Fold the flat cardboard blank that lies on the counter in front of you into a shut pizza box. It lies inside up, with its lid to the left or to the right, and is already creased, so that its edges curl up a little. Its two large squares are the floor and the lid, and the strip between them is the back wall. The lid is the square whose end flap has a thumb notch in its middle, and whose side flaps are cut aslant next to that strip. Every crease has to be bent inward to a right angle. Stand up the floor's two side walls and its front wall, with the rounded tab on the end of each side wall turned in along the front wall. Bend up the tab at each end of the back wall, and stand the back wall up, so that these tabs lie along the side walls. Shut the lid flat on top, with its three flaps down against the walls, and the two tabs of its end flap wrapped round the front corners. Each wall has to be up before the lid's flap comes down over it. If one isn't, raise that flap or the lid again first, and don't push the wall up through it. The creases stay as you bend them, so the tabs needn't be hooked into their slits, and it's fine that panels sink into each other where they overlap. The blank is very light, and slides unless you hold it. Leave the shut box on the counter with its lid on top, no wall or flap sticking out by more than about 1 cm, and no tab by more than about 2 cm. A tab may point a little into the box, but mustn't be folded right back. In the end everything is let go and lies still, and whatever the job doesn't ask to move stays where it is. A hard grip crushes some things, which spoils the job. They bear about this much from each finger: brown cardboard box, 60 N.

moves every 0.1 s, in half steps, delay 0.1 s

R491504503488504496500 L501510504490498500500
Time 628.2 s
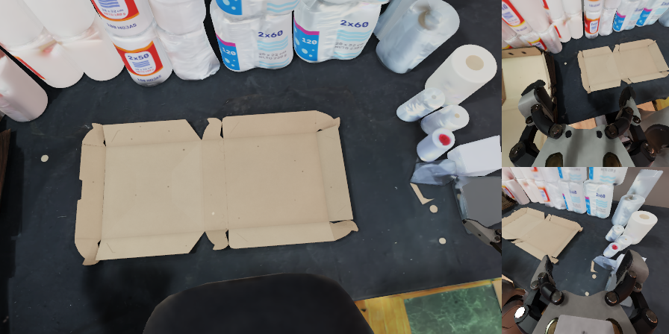C572 R600646285446526580583502556120e613658165 L407608250508556583600500491120e386626147

R485506506477508492500 L500520510478496501500
R468510509462512484500 L503534519462494500500e479426543
R462514512451516478500 L504544523452492498500e491394545
R451516513445514475500 L506556527443490499500
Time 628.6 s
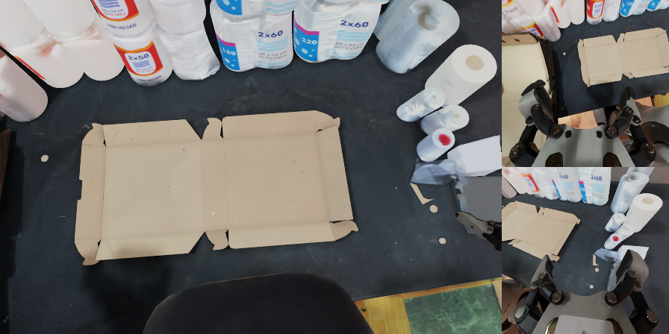C572 R596648287458550576589508544120e619649170 L407613253504574568600499496120e385614153

R451516515445514477500 L506562529439488499500
R447518516445514477500 L507580535437488500500e542352567
R443520517445514477500 L506598541437488500500e553354589
R429528525445514477500e541436701 L505618545451492500500
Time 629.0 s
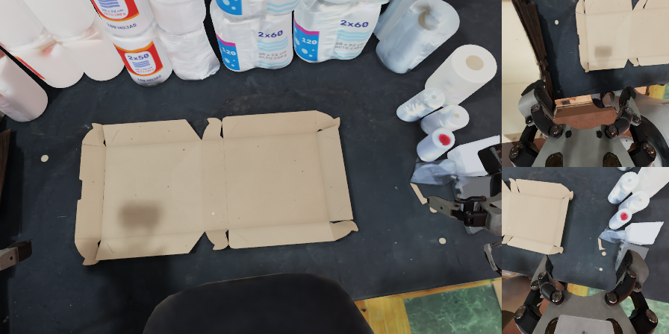C572 R588652290478582553596508527120e631632190 L409627260501594534600497504120e389591165

R414536531444514481500e504398693 L503626545467494501500
R393560538452512486500e468360663 L506628539478496501500e515458583
R369582546450514484500e425312666 L508628538480498501500e516464590
R335606557446514483500e381294704 L505630535478498501500
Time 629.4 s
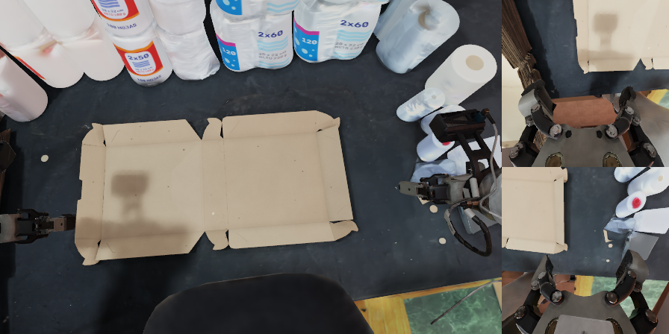C572 R579654294488592537598506518120e632617213 L410651269499598519600499508120e393580183

R299628568442512481500e336298747 L508628538478496499500
R274652572446506481500e315336773 L508618540484496499500
R254676571452500484500e299382786 L508612538490498500500
R264678556459494488500e313432762 L506584529494500499500
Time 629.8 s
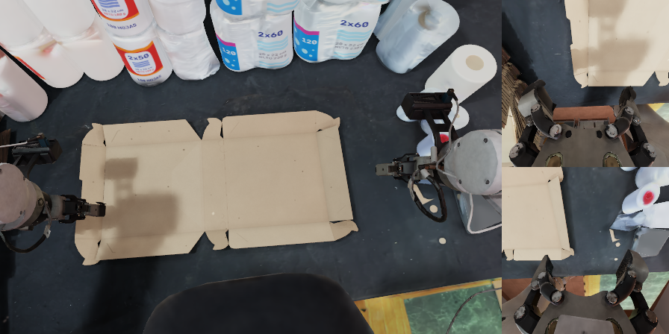C572 R568661303496597525600502506120e619598229 L411675278499600509599500510120e393579202

R292670538467490493500e333474723 L505560519
R348634513474490496500e382504656 L502528512
R422578492484492498500e439514579 L502510502
R481522495
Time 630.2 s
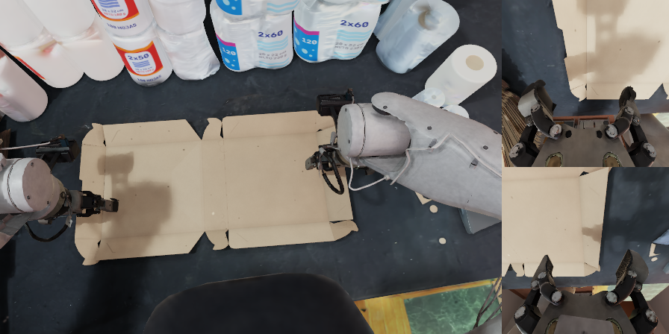C572 R542682307499599510599500510120e601591254 L412682280500600507600499510120e393582210

hold
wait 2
R502524500 L498522502
R504548501 L497546504
R505572497 L498570498
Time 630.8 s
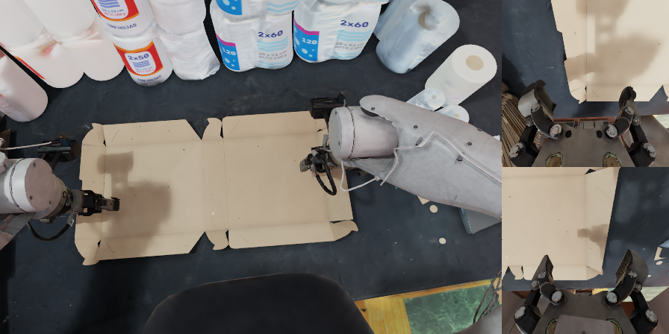C572 R542686308499599512599500510120e599593257 L412686281500600508600499510120e393583212

R503582494e480512525 L501582496
R495570491e470502524 L509568493
R491550493 L517550495
R477518494 L528516500
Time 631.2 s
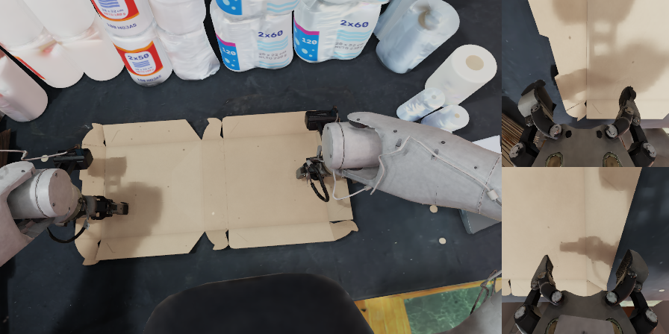C572 R541699308499599511599500510120e596594261 L413699282500600508599499510120e392587218

R468494495 L535494499
R466476499e460468498 L536476502
R462468496e457460491 L540468500
R457470493 L544474501
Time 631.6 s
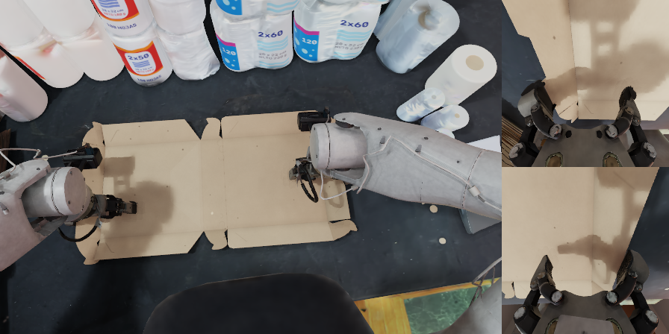C572 R534695307499599510600500510122e590592263 L420695282500600507599499510121e394586220

R462480494 L536482502
R466488497 L534488501
R470492497e458476495 L532492501
R490482498e467466481 L502502498
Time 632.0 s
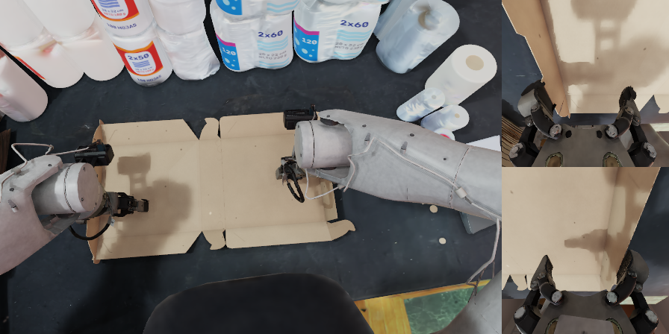C572 R528693306498600510599501510121e585588262 L426693283500600508599500510121e396585221

R514466504 L477510494
R515454504 L462512494
R510450504 L462510496
R504466503e492476476 L478506499
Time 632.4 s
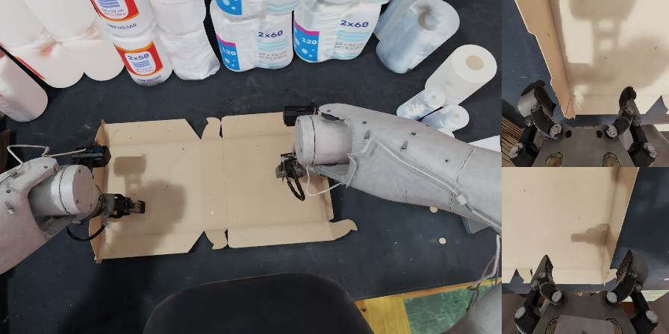C572 R529686306499600510599500511121e582583258 L420695282500600507600499509121e395585220

R502486502e490484486 L492502497
R504498501
hold
hold
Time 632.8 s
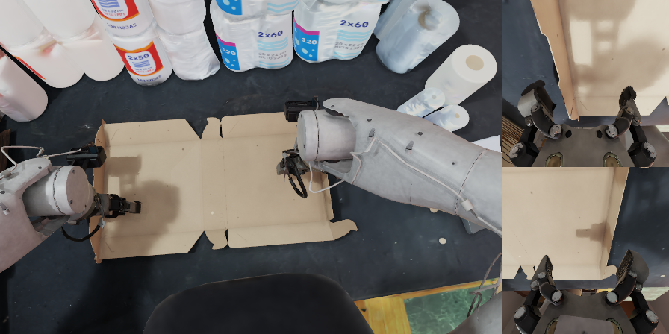C572 R530684306499599510599500510121e581581256 L419695282500600507600499510121e394586219

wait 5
R491500491502488500500 L484500499500500500460
R485500481502476498500 L470500499500500500460
R475498466503462496500 L464500500502498500460
R466496458503452496500 L464498500502498500460
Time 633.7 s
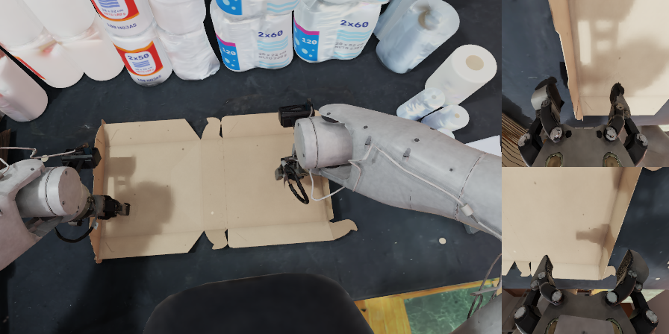C572 R527684303498599512597499526121e581580254 L415696281500600508600500510078e393586218

R461496449505446497500 L478498501500500500460
R459496449505442497500 L491498503500500500460
R460496445505440495500e473476478 L500500502500500500460
R460496447505440495500e470476475 L500500502500500500465
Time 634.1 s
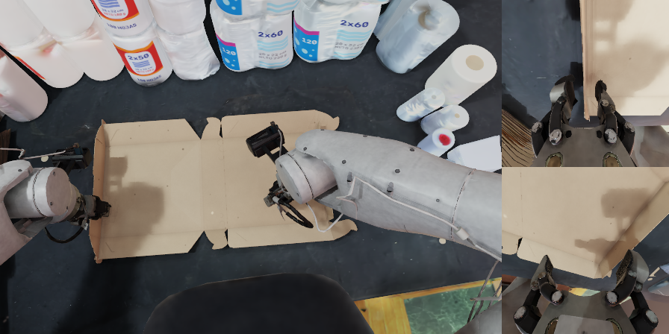C572 R518683291494599514574495567121e577576251 L412695281500600507600499510012e392586216

R460496447507440495500 L500492502500500500481
R460498447507440495500 L500486502
R460498445505440495500 L508488487502498500500
R460496447505440495500 L517496470502494500500
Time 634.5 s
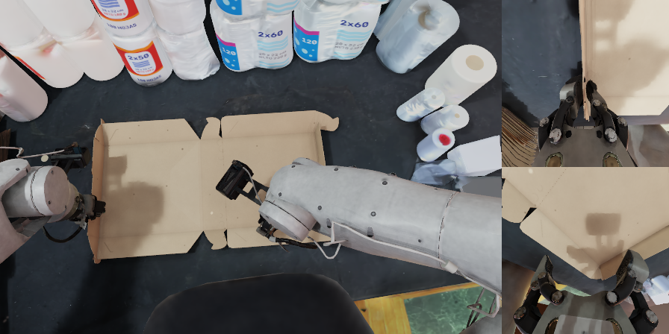C572 R510683282492599515544490589121e573573248 L412694280499600508599500510002e392586215

R459496449505440497500 L528500450500492500500
R459498449505442497500 L533500442500492500499
R461498451505446497500e471486481 L530498452500494498499
R465498454505450497500e471486479 L522498465
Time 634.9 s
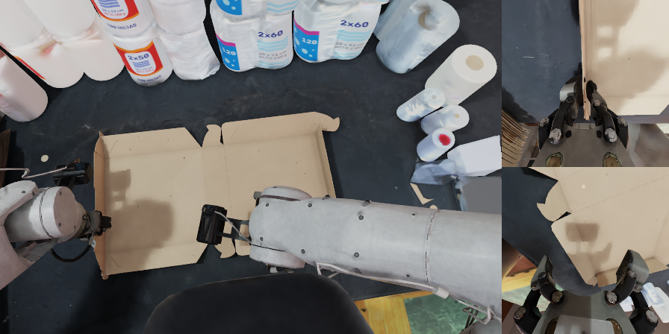C572 R502682272488598513504487599121e569572246 L418694270499600508599500516002e390585210

R475496468507462497500 L511504483
R480498475504472499500 L505510493
R490500486502484498500 L502508498
R497500495 L502504498
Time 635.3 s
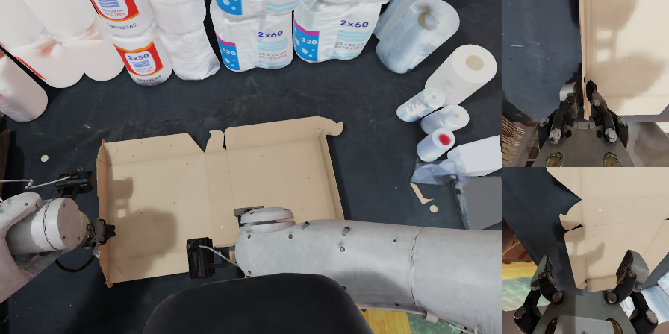C572 R498682267487598514483484597121e566570244 L419695268499600508599500517002e389585208

hold
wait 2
R498524502
R496550501
R498572500
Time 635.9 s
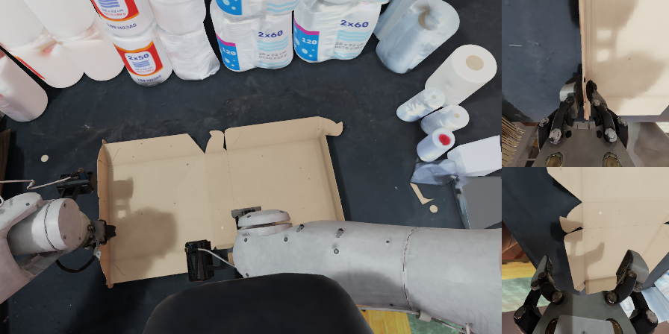C572 R497686267486598515483483597121e563572246 L419695268499600508599500517002e389585208

R500580500496502499500
R500560512
R498536526e469516517
R495504534e486504502
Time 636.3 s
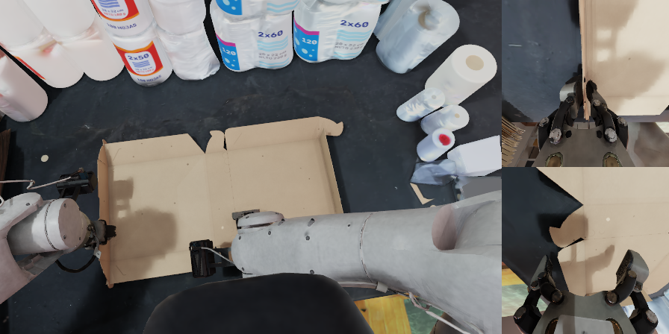C572 R497698270487598513483485597121e556575251 L419695268499600508599499517002e389585208

R497486534
R494472538
R493466543
R492470551
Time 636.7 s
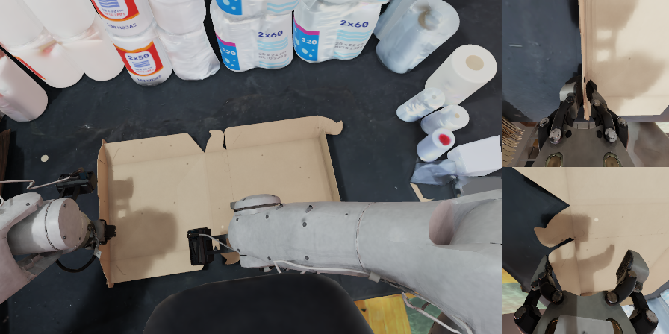C572 R496694276487598512482486597121e556575251 L419695269499600508599500517002e389585208

R492478551
R496494524
R500506498
R505522454
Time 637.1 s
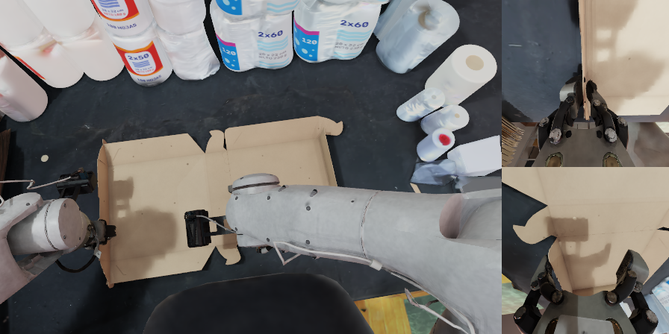C572 R495692281487598514483484597121e556575251 L419695268499600508599499517002e389585208

R508532424
R493530426e466494485
R476524446e455500487
R457514477
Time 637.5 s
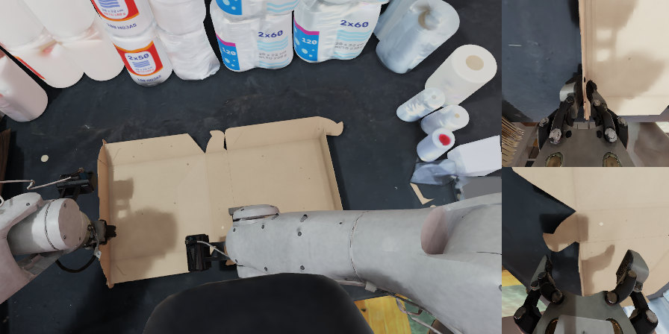C572 R492698268487598513484485597121e551576250 L419695268499600508599499517002e389585208

R447510492
R459502518
R479498531
R492482537
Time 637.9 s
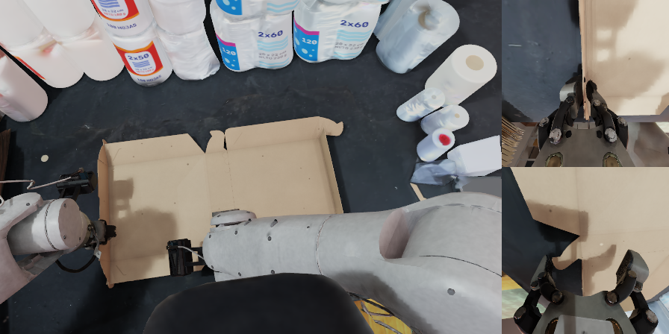C572 R486698270487598512483486597121e546577251 L419695268499600508599499517002e389585208

R494468538
R492464549
R492470549
R494480538
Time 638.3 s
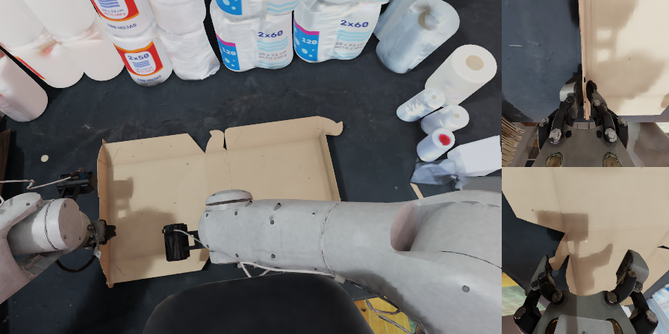C572 R485692278487598513483485597121e548577251 L419695268499600508599500517002e389585208

R496484526
R500466512
R501446506
R496450526498502500500
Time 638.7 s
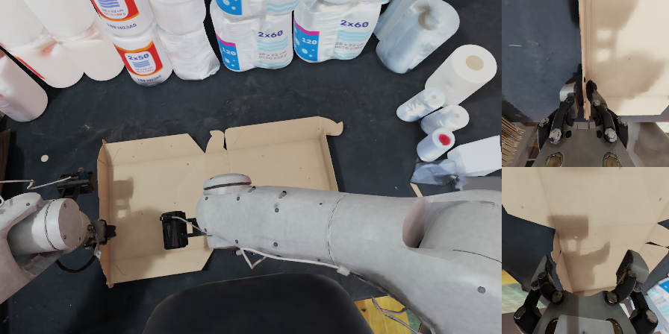C572 R485686280488598513483485597121e549577252 L419695268499600508599500517002e389585208

R494466550494500499500
R494486590486502496500
R493500620481504493500
R491508636481504493500
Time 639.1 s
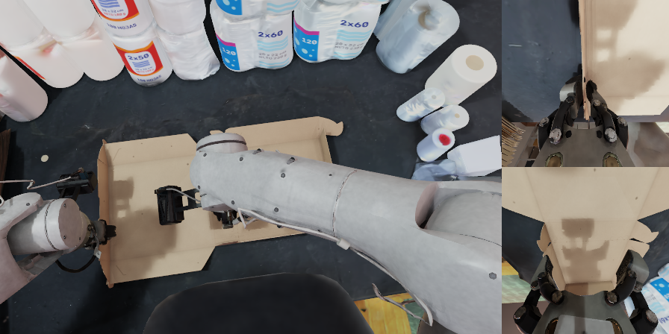C572 R484681296492600504482495598121e548582257 L419695268499600508599500517002e389585208

R489510636479504495500
R489514620483504495500
R490520604486504496500
R493550560490502498500
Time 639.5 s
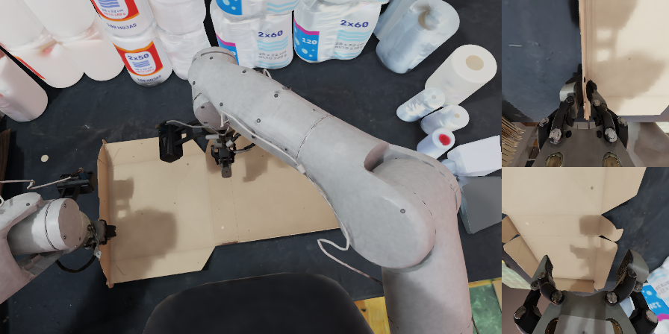C572 R483682319497600491482509598121e540600269 L419695268499600508599500517002e389585208

R495576530
R500582500
R501572492e507538517
R504546474e522512514
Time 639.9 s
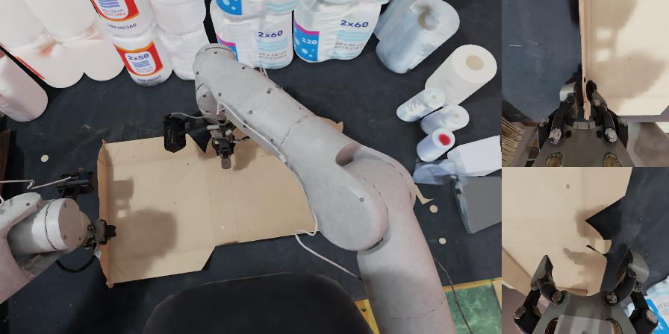C572 R482698322497599490483509598121e537610274 L419695268499600508599500517002e389585208

R503522456
R504488460
R507468469
R504466464 L497498504
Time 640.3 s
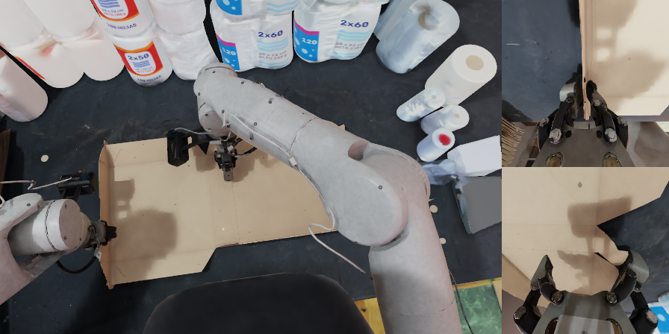C572 R483696315497599489483510598121e542607274 L419695268499600508599499516002e389585208

R506472460e533470497
R506480460e533476499
R506486460
R503472480
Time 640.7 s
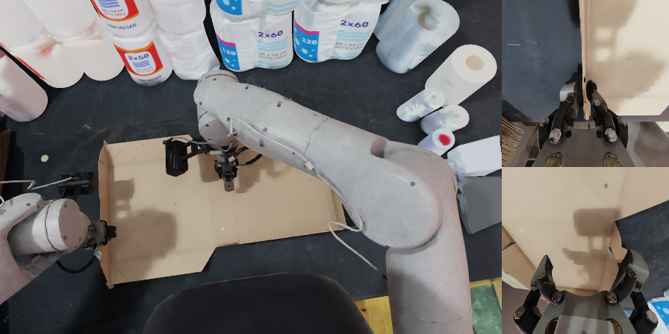C572 R484693308496599489483510598121e546602273 L419695268499600508599499516002e389585208

R502458498
R510448516498510502500
R521448523497522504500
R544466543497546508500
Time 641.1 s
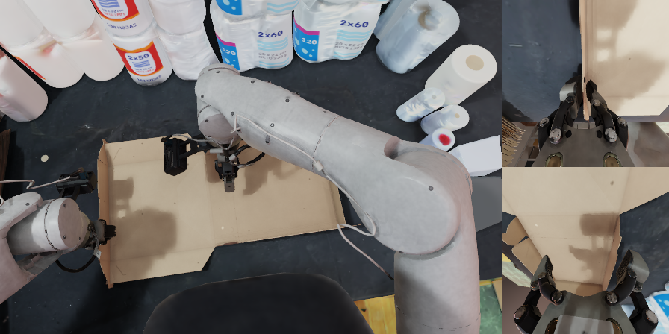C572 R486684309495599488490512599121e550598272 L419695268499600508599500517002e389585208

R562484554494564509500
R579494561492574511500
R581494561492576511500
R583492564492578511500e560488493
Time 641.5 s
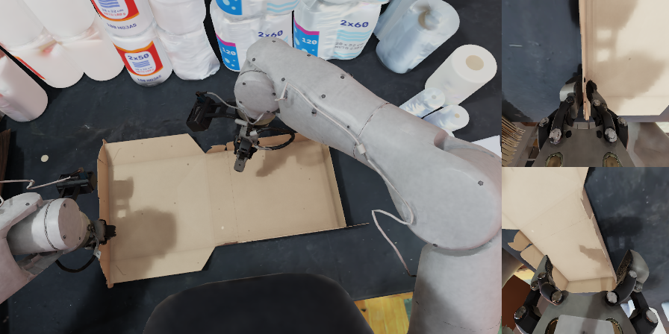C572 R500681321482598489538517591121e561596272 L419695268499600508599500517002e389585208

R581492561492578513500e554488490
R585492564492580511500
R587494564492580511500
R581494561492576511500
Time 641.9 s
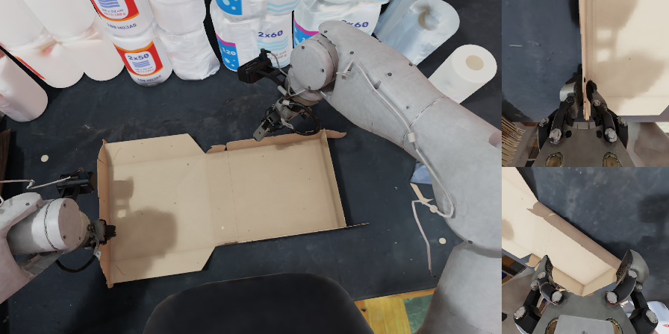C572 R516680333469595498579527555121e572596271 L419695268499600508599500517002e389585208

R577494561492574511500
R560496546494556509500
R544496531497538508500
R520498515499518504500
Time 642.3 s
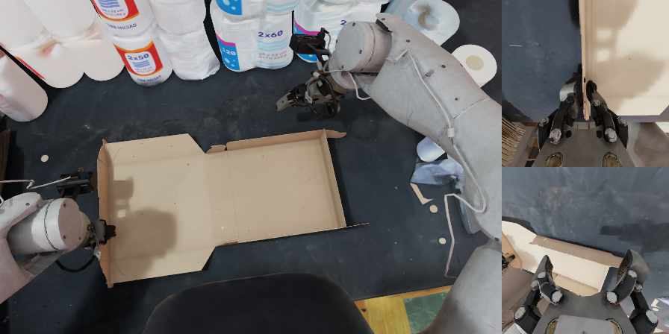C572 R527679342464593507592534518121e580597270 L419695268499600508599500517002e389585208

R509500506
hold
hold
hold
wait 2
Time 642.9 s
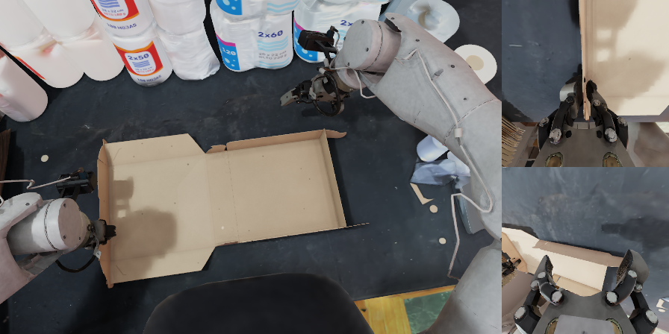C572 R528679343464593509593534516121e581597270 L419695268499600508599499517002e389585208

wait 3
R500524500
R502548498
R504568488
R505568483
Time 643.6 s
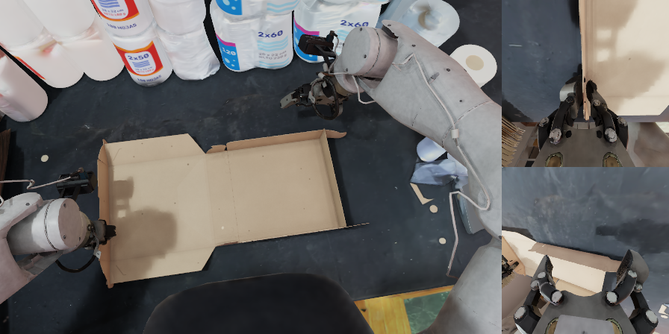C572 R529686343464593510593534516121e583598270 L419695268499600508599499517002e389585208

R504544460
R505518440
R500500433
R492498432
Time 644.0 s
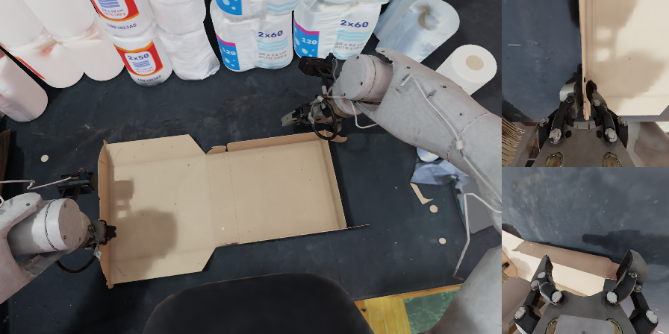C572 R530692334464593509593534516121e587597268 L419695268499600508599499516002e389585208

R491500432e515468470
R490498434e513470472
R501480441
R510462447
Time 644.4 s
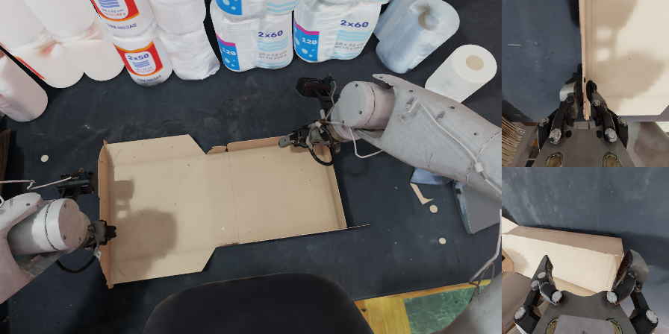C572 R529691320464593508593534516121e592591261 L419695268499600508599499516002e389585208

R516440450
R519430446
R520448426494498499500
R523474406488496498500
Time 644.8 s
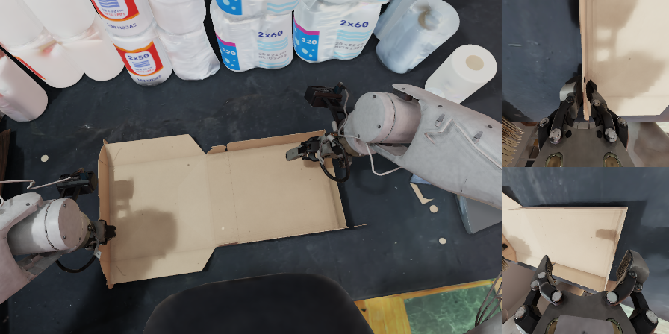C572 R532680309465593507593534516121e598586250 L419695268499600508599499517002e389585208

R525492382482494499500
R526496371480492499500e527478433
R527498365480492497500e521478428
R529498365483492495500
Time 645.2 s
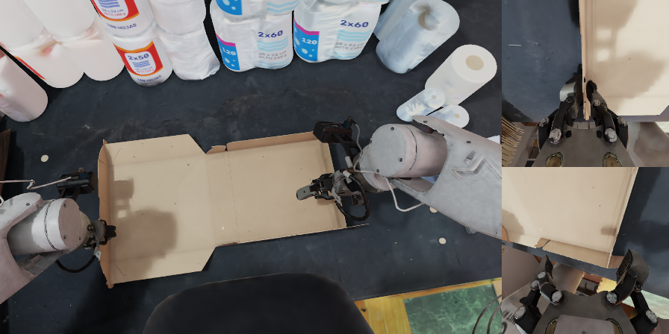C572 R538679283466594492593534515121e605583238 L419695268499600508599499517002e389585208

R525500380484492498500
R522502396484494498500
R514526437490496498500
R505552468
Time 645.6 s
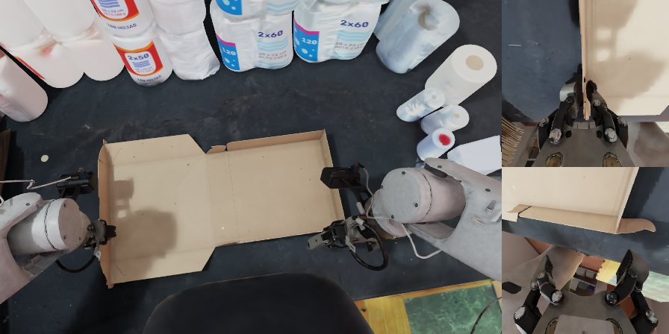C572 R542681264469593482593534516121e609582230 L419695268499600508599499517002e389585208

R501562494
R497558504e484508552
R491534533e473502554
R488514553
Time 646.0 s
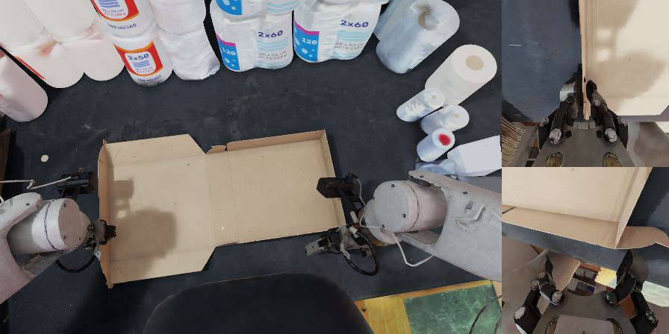C572 R541691267468593481592535516121e607584238 L419695268499600508599500517002e389585208

R478502563
R472502560
R473502556
R473502556
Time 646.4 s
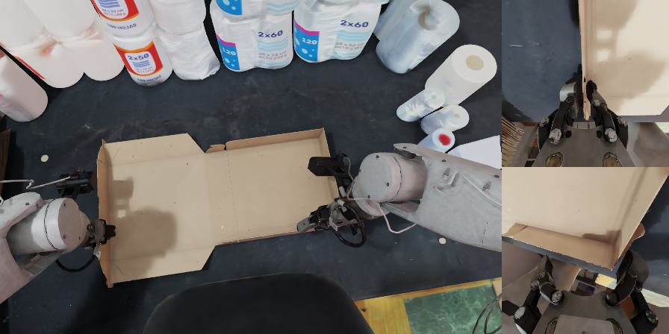C572 R536691279468593481593535516121e600584246 L419695269499600508599500517002e389585208

R498504566514502488500
R520508576530504478500
R538508583539504470500
R543506588546506467500e448468496
